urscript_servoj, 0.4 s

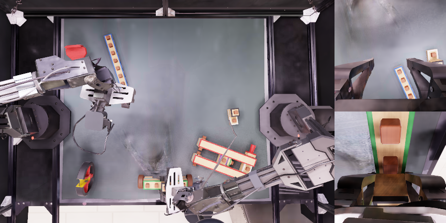R joints 31 28 2 -21 40 -134, -232 22 54, -1 44 -90, -100 1 2, 31. L joints 19 -5 21 -16 74 118, 53 149 166, -28 -9 -96, 12 98 -12, 54. Camera 0 -1 846, 4 -1 -100, -1 -100 1
servoj([0.5449, 0.4809, 0.0271, -0.3661, 0.7033, -2.3428]) # right
rq_move(107) # right
servoj([0.3340, -0.0921, 0.3592, -0.2780, 1.2947, 2.0616]) # left
rq_move(0) # left

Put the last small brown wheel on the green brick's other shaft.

servoj([0.5421, 0.4819, 0.0332, -0.3691, 0.6966, -2.3388]) # right
rq_move(255) # right
servoj([0.4883, -0.0576, 0.3697, -0.3937, 1.3365, 1.9328]) # left
